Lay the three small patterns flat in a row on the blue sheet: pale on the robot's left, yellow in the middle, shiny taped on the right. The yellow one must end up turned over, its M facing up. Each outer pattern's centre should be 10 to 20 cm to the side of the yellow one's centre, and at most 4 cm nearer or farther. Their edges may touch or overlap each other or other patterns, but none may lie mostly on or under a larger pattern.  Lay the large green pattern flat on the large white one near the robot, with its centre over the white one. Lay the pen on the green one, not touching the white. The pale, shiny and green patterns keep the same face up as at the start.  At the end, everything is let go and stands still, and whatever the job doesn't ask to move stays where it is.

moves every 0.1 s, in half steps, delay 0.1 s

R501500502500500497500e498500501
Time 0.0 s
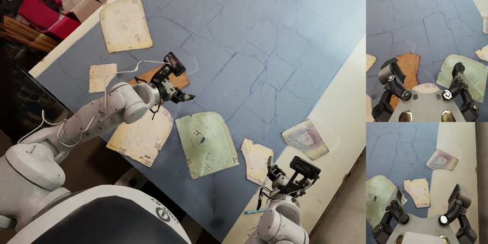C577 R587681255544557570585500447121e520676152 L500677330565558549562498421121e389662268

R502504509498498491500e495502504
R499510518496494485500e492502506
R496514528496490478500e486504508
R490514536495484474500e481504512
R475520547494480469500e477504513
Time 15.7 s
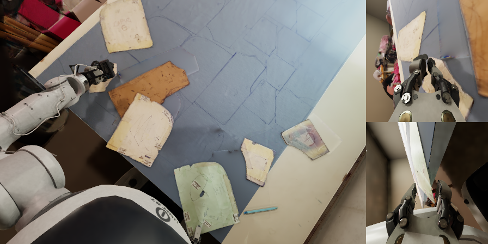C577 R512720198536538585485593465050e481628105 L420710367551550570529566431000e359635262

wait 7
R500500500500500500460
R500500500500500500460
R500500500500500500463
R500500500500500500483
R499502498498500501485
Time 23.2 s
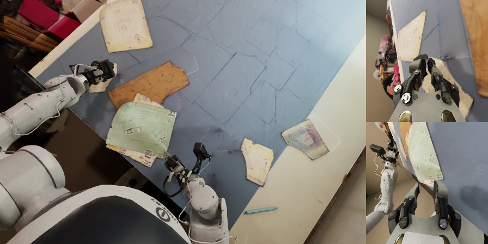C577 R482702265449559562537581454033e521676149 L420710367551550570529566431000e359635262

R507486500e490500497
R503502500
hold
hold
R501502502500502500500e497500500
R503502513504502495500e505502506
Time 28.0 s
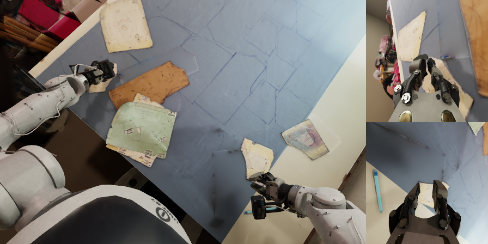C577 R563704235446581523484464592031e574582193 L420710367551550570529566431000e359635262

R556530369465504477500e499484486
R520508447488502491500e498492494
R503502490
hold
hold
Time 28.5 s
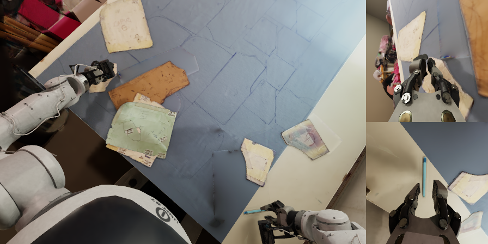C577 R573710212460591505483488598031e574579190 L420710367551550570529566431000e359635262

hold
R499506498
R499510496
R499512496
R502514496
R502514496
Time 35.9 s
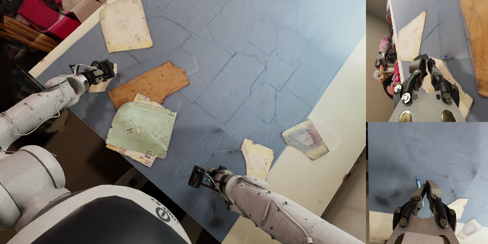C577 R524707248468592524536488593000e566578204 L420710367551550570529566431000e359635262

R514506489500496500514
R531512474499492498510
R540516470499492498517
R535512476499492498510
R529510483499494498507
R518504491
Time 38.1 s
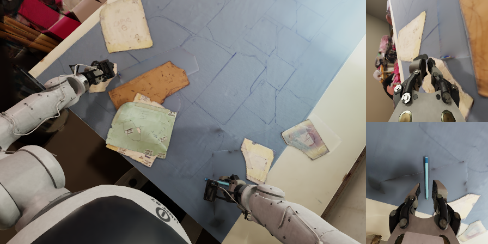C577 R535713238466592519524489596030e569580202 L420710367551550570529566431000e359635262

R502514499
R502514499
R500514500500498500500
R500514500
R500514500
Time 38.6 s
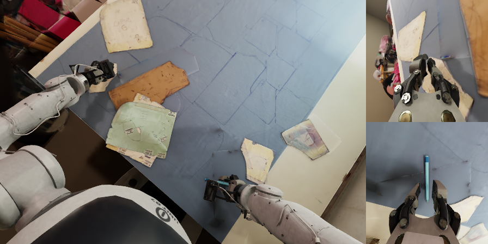C577 R536717238466592518524489597030e569583203 L420710367551550570529566431000e359635262

R500514500
R501512502
R500508500
R500506500
R500508500
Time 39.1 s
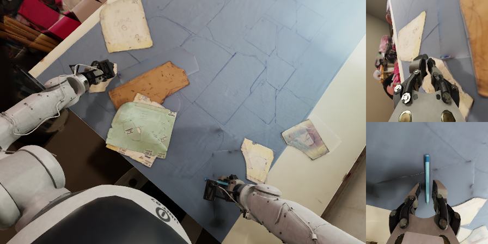C577 R536719238466592518524490597030e569585204 L420710367551550570529566431000e359635262

R501508502
R501508502
R500508500
R500506500
R500500500
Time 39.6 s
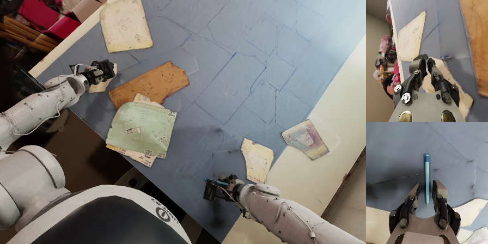C577 R536720238466592518523490597030e569586204 L420710367551550570529566431000e359635262

hold
R500498500
R502496499
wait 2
R500502500500500500492
R500504500500500500492
R500504500500500500484
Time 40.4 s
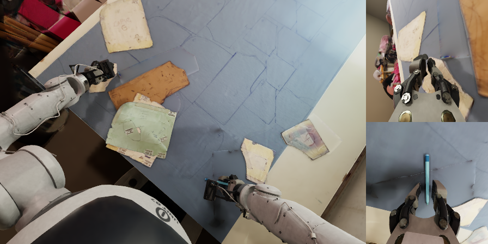C577 R536720238466592518523489597026e569586204 L420710367551550570529566431000e359635262

R500502500500500500486
R500502500500500500488
R500502500500500500491
R500500500500500500494
R500500500500500500495
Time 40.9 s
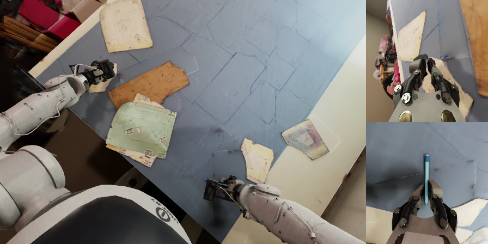C577 R536720238466592518523490597006e569586204 L420710367551550570529566431000e359635262

R500500500500500500495
R500500500500500500495
R500476500
R500450500
R501436502
R502434503
R501460502
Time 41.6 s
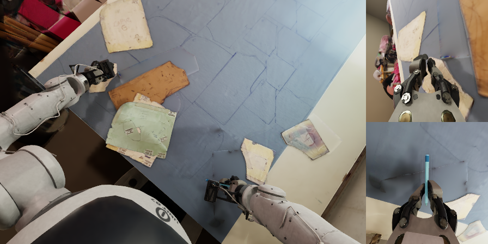C577 R536711237466592518523490597006e568579201 L420710367551550570529566431000e359635262

R501484502
hold
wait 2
R498502514502502499495e498502507
R494508558508504491495e489512529
R483516619519508485495e477528555
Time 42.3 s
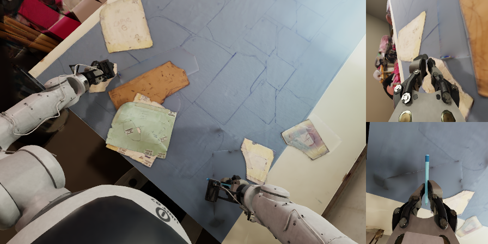C577 R536708240468593520525488596006e566577201 L420710367551550570529566431000e359635262

R452518665526514485495e464546578
R414514687527522487495e451562590
R367506688526530495495e436574594
R327498665521540504495e424582591
R300492623509546516495e414586581
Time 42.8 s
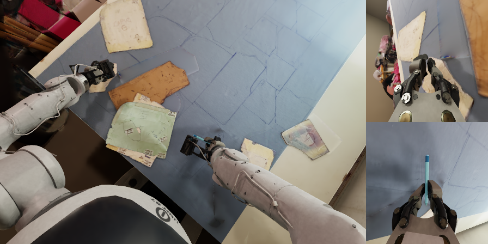C577 R519711283487588545543464583006e555589220 L420710367551550570529566431000e359635262

R282488574495548524495e410584566
R288486526483548528496e410576551
R306482490477542530496e420562536
R347482474478530524496e437546523
R403486479484518515496e461528512
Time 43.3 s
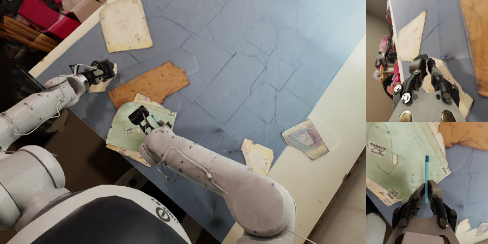C577 R472708294490591541579482559006e535606234 L420710367551550570529566431000e359635262

R458492492493506508496e484512505
R490496500
hold
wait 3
R497514500
R498530501
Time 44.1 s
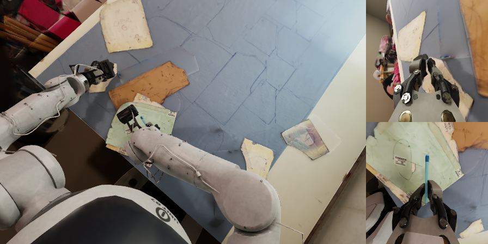C577 R463707292487592537582489556006e531610235 L420710367551550570529566431000e359635262

R502538499
R502532499e502542496
R500524500e505544494
R499514498
R497512500
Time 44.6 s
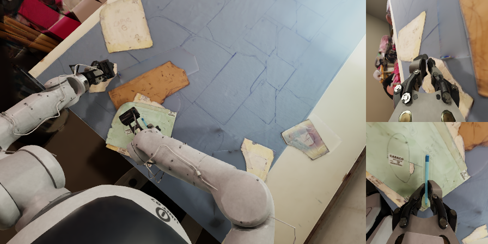C577 R463714292487592537582489556006e531617234 L420710367551550570529566431000e359635262

R500512503
R501516502e502532493
R500516500e504536492
R498516497
R497510500
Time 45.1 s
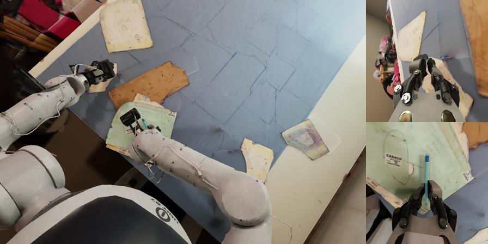C577 R463717292487592537582489556006e532622233 L420710367551550570529566431000e359635262

R501504502
Re500512497
Re500512497
hold
hold
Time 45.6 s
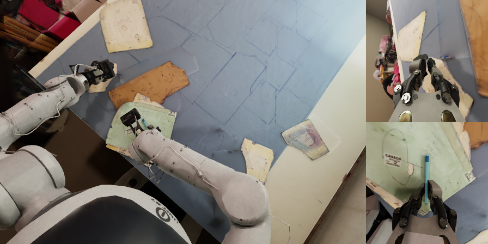C577 R463718292487592537582489556006e532624233 L420710367551550570529566431000e359635262

hold
R500500500500500500526
R500500500499500498526
R500500500499500498519
hold
hold
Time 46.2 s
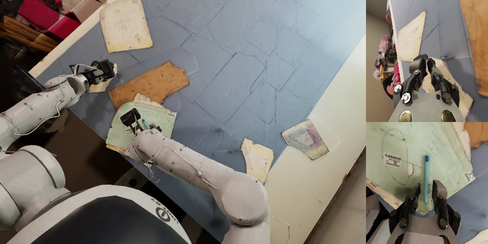C577 R463718292487592536582489556030e532624233 L420710367551550570529566431000e359635262

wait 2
R500480500
R500458500
R501444502501502502492
R502444503501502502492e520482497
R502444503500500500484e518486497
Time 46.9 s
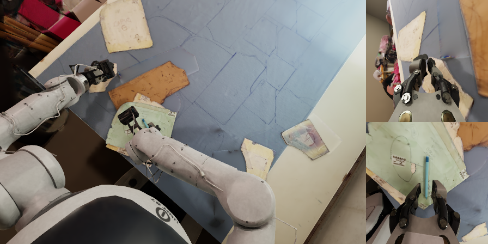C577 R463710291487592536582490556025e533620233 L420710367551550570529566431000e359635262

R501444502500500500486
R501466502502500499488
R502488503502500499492
R503498500500500500494
hold
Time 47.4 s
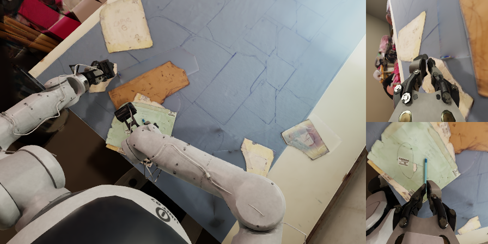C577 R463702292487592536582490556000e536618232 L420710367551550570529566431000e359635262

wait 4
R519504515503506500500e508504497
R579512558512520499500e527510487
R669524605521540494500e555522473
R769536624527556487500e579530455
R689528572516538491500e553522467
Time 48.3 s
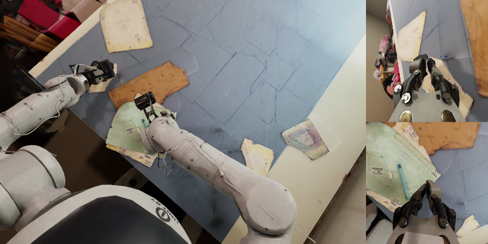C577 R486703307496588548591482539000e543620229 L420710367551550570529566431000e359635262

R735534550516542485500e558524458
R834538539528552474500e576534434
R781532514517544477500e561524445
R783532465511542474500e555524440
R841522428516544462500e562528423
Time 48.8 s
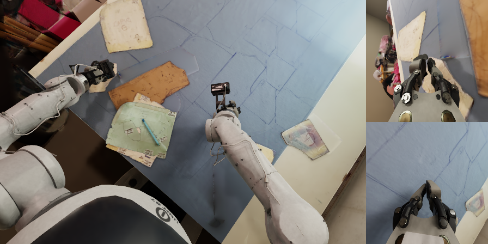C577 R552710318531575559593463498000e560626216 L420710367551550570529566431000e359635262

R781520423510540470500e550518437
R737514394503532470500e539516440
R739500378503526465500e536518432
R696502388501526474500e530512444
R629500409498516481500e520508460
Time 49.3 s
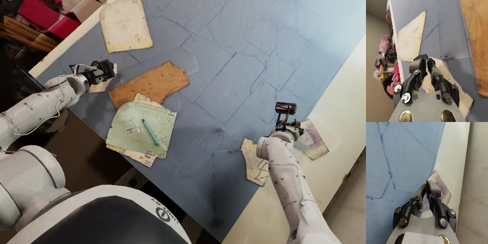C577 R621711294567555549573439468000e570630201 L420710367551550570529566431000e359635262

R580498444499506486500e511506474
R565500447497510490500e508504481
R513502487
R494504502
R497504500
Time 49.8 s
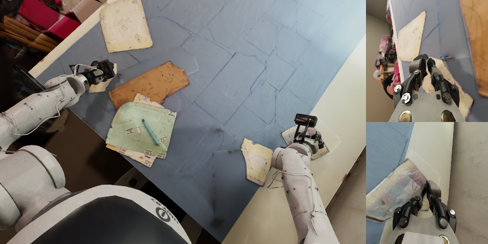C577 R636710284574550544566434464000e573631195 L420710367551550570529566431000e359635262

R499504498
hold
hold
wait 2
R500522500
R499546498
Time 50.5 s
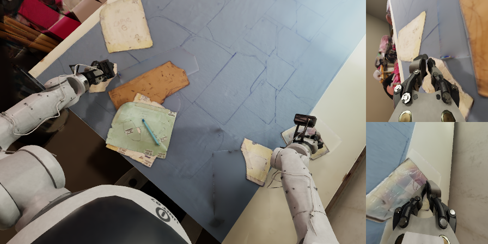C577 R636711284575549544565433464000e572632196 L420710367551550570529566431000e359635262

R495550496
R495538496
R483520508
R468514517
R451512525
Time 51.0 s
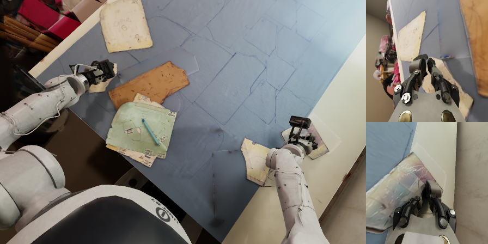C577 R634718285576548544564433464000e568637199 L420710367551550570529566431000e359635262

R442512529
R439512532498496504500
R439512532498496504500
R439512532
R437512533
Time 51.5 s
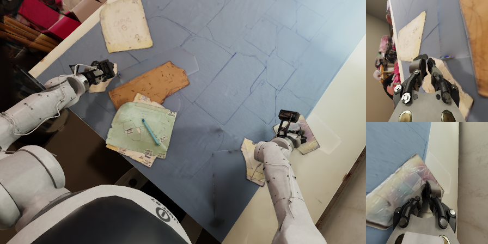C577 R624718291576548544564433463000e564638203 L420710367551550570529566431000e359635262

R439514532
R441514528
R442514527
R442514527
R442514527
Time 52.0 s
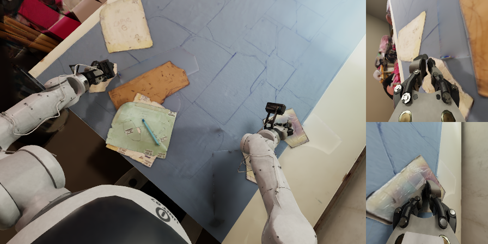C577 R612718299576548544564433463000e559639209 L420710367551550570529566431000e359635262

R441514528
R500500500500500500500
R500500500
R511502491
R496502501
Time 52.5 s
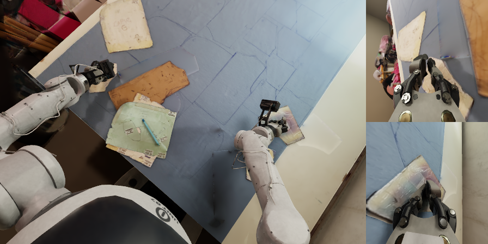C577 R608718302576548544564433463000e557639211 L420710367551550570529566431000e359635262

hold
hold
hold
R499484498
R499466498
R502470503
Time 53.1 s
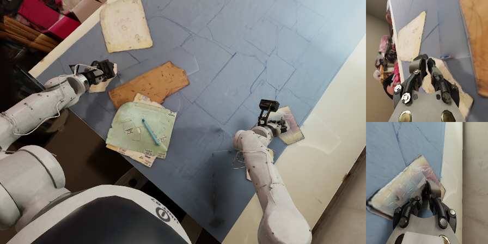C577 R607717301576549544565433463000e558639211 L420710367551550570529566431000e359635262

R504486505
hold
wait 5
R501504502498500501500
R501510502498498504500
R500512500
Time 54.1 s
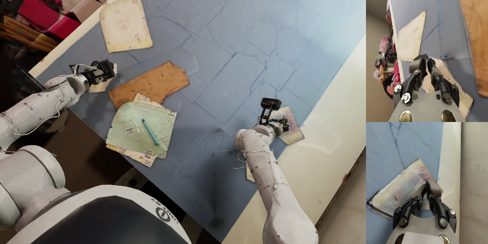C577 R607715302575549544565433464000e559636211 L420710367551550570529566431000e359635262

R500514497
R500516497
R497514500
R497514500
R497516500
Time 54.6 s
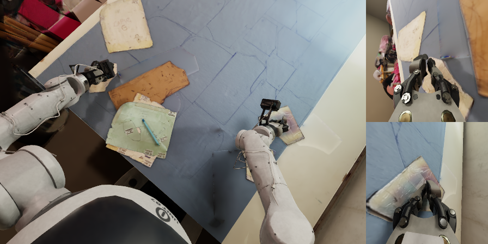C577 R608717302575550544565433465000e558638211 L420710367551550570529566431000e359635262

R497516500
R497516500
R500500500500500500500
R500500500
hold
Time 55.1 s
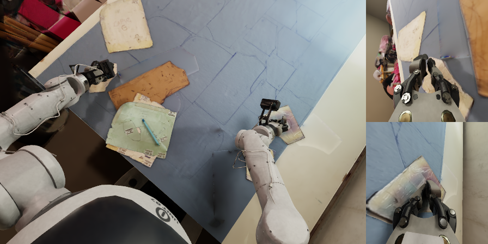C577 R608718303575549545565433464000e556639212 L420710367551550570529566431000e359635262

hold
hold
R492508503
R483516508
R468514517
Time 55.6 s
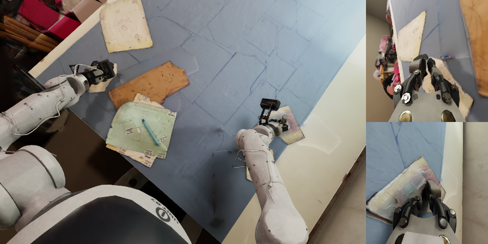C577 R608718303575548545565433464000e555640213 L420710367551550570529566431000e359635262

R453514524
R445514527
R454514522
R462514516
R473514508
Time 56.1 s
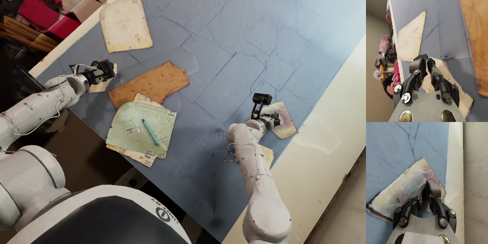C577 R601718309576547545564432463000e548641217 L420710367551550570529566431000e359635262

R476514505
R476514505
R473514508
R475514507
R476514505
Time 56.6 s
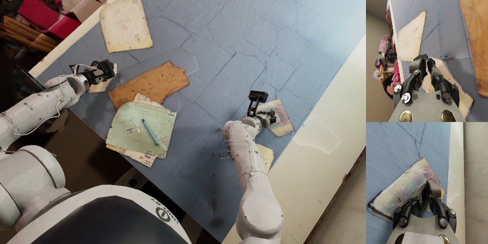C577 R598718312576547545564432463000e544642219 L420710367551550570529566431000e359635262

R476514505
R478514504
R483514501
R486514498
R488514497
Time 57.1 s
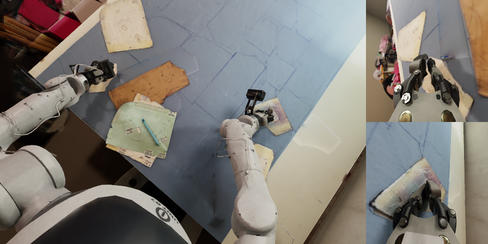C577 R595718313576547545564432463000e542642220 L420710367551550570529566431000e359635262

R488514497
R488514497
R488514497
R488514497
R488514497
R488488497
R486462495
R484442495
R481434492
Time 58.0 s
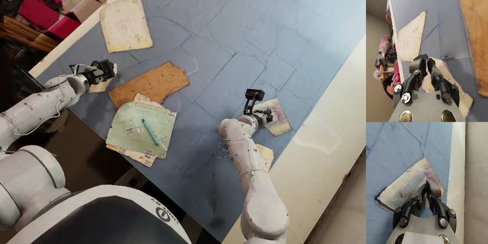C577 R593714312575550544565433464000e548638219 L420710367551550570529566431000e359635262

R470442487
R468444484
R481466492
R494486499
R502498499
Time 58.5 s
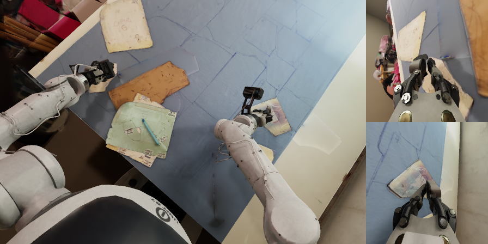C577 R587703309575549545566433465000e557628218 L420710367551550570529566431000e359635262

hold
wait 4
R498498501500500503500e502500499
R489500509499502508500e500506497
R477502515499502516500e498514497
R468506517497502522500e495522494
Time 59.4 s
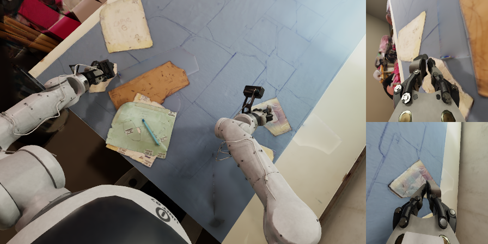C577 R586702310573552544567435464000e557629217 L420710367551550570529566431000e359635262

R470506513495504526500e494528492
R482502506495510526500e493532490
R492502496492512526500e491534489
R503506485489514526500e493534488
R517508472488516524500e493532488
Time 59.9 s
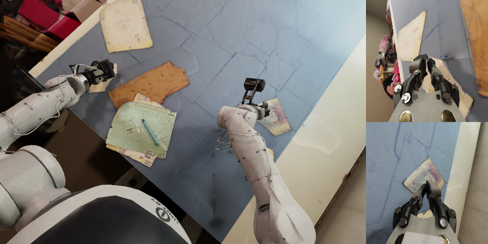C577 R581702312563568537577448464000e555635215 L420710367551550570529566431000e359635262

R525510463486516521500e495528486
R525512461488514517500e496524488
R522514466491512514500e497520490
R513512475494508509500e497514492
R506508488498504504500e499506496
